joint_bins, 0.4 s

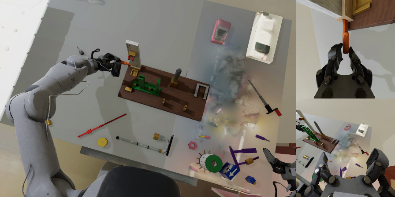R joints -92 -51 155 -122 0 -28 79, 353 -448 320, 89 37 -26, 38 -92 2, 121. L joints -22 -60 74 -65 35 2 32, 608 274 34, 58 -51 -63, -73 3 -69, 17. Camera 242 4 1031, 21 6 -98, 26 -97 0

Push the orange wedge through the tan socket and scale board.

128 128 128 128 128 128 128 255 127 126 127 125 127 129 125 0
